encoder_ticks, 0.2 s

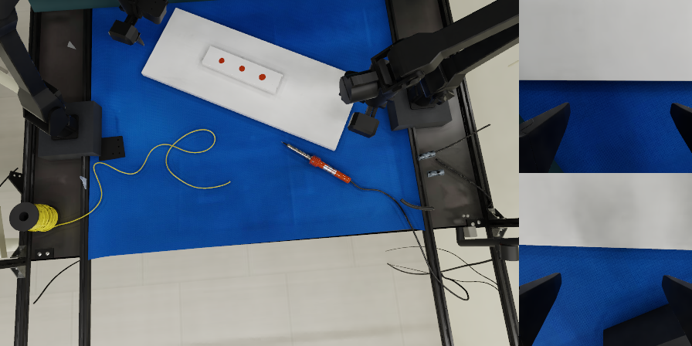R joints 9 69 31 -52 3 37, -19 -306 61, 5 3 -100, 89 -45 3, 86. L joints 52 112 73 -53 4 79, 262 241 56, -6 -5 -100, -89 46 3, 86. Camera -313 -16 846, 19 -1 -98, -9 -100 0
2155,2829,2404,1461,2079,2465,86,2640,3318,2884,1447,2095,2947,86

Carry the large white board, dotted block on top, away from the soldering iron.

2159,2884,2380,1547,2081,2484,86,2630,3341,2878,1479,2092,2942,86
